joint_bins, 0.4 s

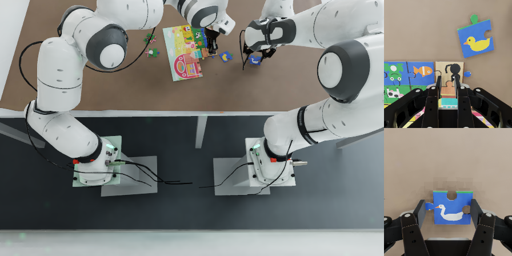R joints 7 -12 2 -151 -1 140 23, 412 -338 32, 1 -1 -100, -22 -98 1, 62. L joints -41 37 -15 -84 12 121 23, 477 -129 20, 1 0 -100, -98 -20 -1, 26. Camera -250 -27 913, 33 -1 -94, 0 -100 1

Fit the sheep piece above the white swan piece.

136 126 128 125 127 136 93 153 143 102 124 88 125 141 141 130
